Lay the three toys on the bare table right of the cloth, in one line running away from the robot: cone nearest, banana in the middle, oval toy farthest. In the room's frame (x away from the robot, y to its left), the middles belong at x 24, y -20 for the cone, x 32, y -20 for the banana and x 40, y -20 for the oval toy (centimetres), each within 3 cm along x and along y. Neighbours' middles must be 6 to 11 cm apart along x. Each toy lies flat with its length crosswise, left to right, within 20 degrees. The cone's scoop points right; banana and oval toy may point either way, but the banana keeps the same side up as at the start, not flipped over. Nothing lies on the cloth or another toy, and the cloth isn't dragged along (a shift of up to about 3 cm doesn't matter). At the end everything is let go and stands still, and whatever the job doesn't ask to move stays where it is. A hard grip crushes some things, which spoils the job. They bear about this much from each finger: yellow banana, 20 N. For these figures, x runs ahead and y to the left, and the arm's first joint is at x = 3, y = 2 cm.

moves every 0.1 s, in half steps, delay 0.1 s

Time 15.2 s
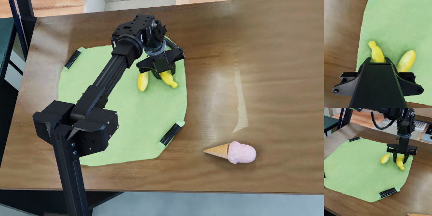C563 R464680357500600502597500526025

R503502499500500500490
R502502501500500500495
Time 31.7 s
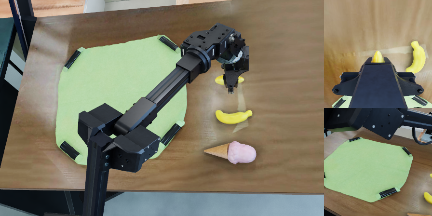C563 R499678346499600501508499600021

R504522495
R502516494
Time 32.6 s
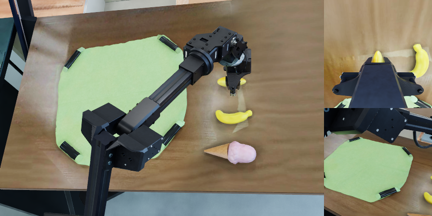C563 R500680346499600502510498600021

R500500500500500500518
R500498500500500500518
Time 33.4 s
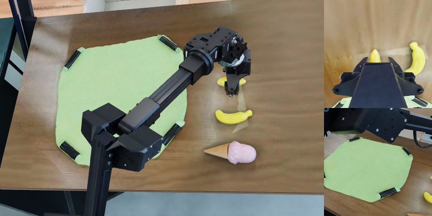C563 R500679344497600499510502599040

R494410493503500497513
R488414486503500497509
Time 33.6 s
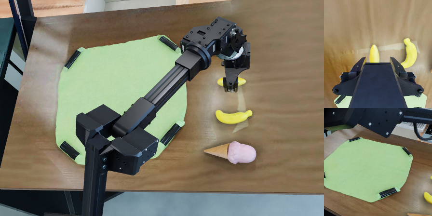C563 R499671344497600499511502599048

R492442492503498497505
R498468499
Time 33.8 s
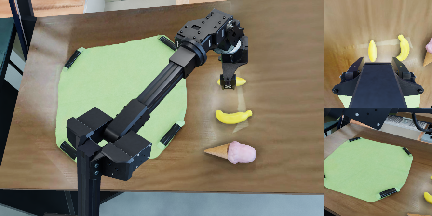C563 R498665343498600499511501599054

R498486499
R498490499
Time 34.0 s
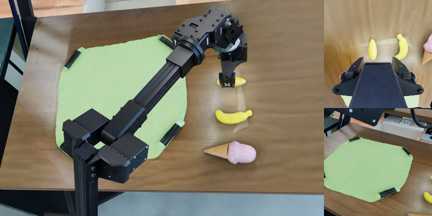C563 R498664343498600500511500599055

R498488499
R499490502
R500492500
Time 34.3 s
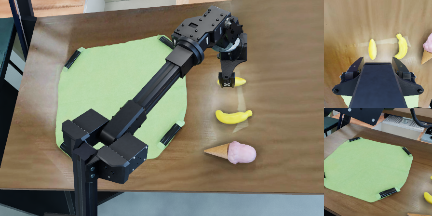C563 R498663342498600500511500599055

R500496500
hold
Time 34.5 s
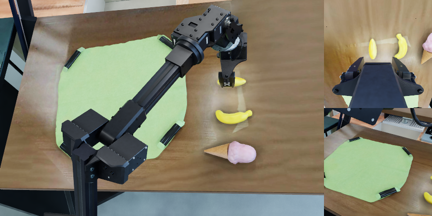C563 R498663342498600500511500599055

hold
hold
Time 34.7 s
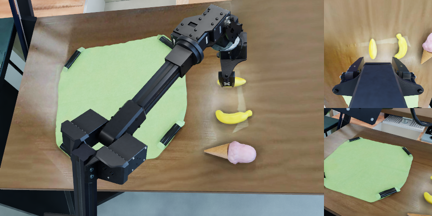C563 R498662342498600500511500599055

hold
hold
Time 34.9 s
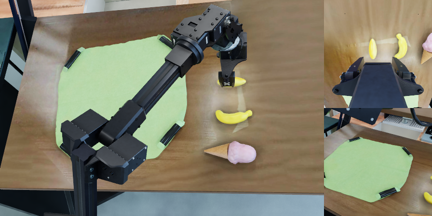C563 R498662342498600500511500599055

hold
hold
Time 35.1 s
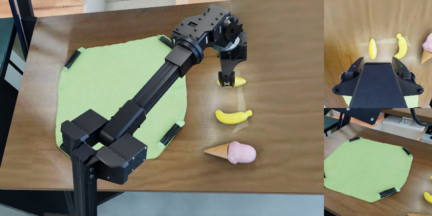C563 R498662342498600500511500599055

hold
hold
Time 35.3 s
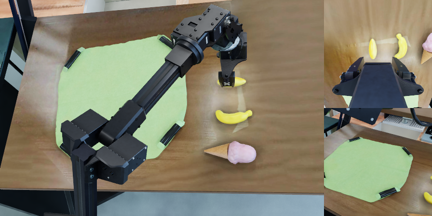C563 R498662342498600500511500599055

hold
hold
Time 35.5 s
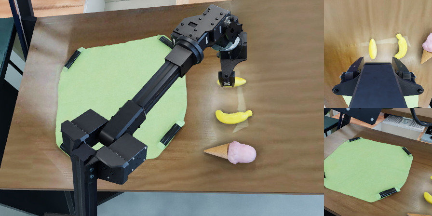C563 R498662342498600500511500599055

hold
hold
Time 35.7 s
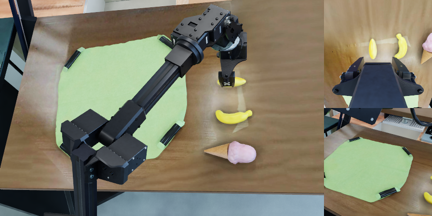C563 R498662342498600500511500599055

done
